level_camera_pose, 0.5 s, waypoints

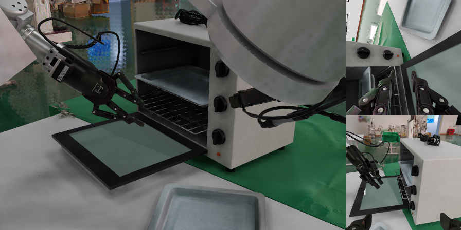R 149 239 656, -41 47 78, 89 0 46, 119. L -71 342 827, 83 55 -12, -56 80 -20, 28. Camera 485, 0 38 93, 100 0 0
R537560414459547578589500546119 L482585457583555488444580480028

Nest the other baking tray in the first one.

L485575494583553516454582466028
